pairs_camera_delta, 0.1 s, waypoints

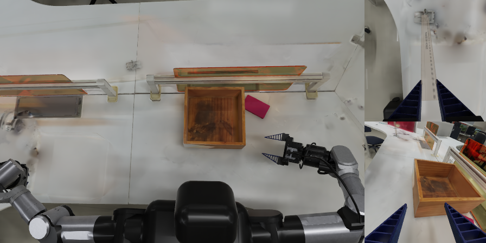R 367 107 1159, -88 -16 44, 16 -99 -2, 71. L -721 266 1218, -28 23 93, -1 -97 23, 28. Camera 1406, -6 -24 -97

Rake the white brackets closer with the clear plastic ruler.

R: position x=-1 y=+0 z=-1 grip=+1 | L: position x=+18 y=-2 z=-6 rotation rx=+0.2 ry=-1.2 rz=+1.9 grip=-28
